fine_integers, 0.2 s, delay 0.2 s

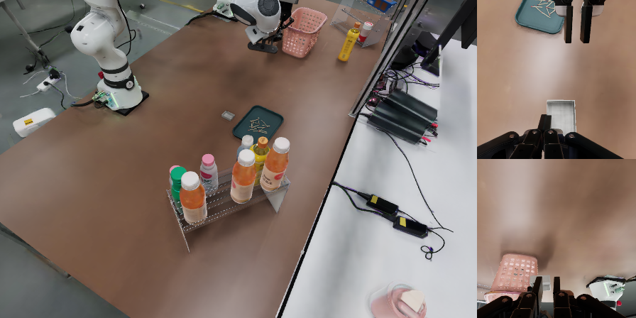R 483 -61 255, -20 68 -71, -96 -29 0, 16. L 488 56 229, 8 -41 -91, -96 -27 3, 1. Camera 888 -1139 884, -24 54 -81, 87 49 6
48287,-6100,25467,-20417,15206,8467,1553,48837,5575,22853,22519,-16957,4605,109

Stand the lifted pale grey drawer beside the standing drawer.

48293,-6102,25467,-20401,15237,8474,1577,49913,657,22110,22575,-16695,4485,75
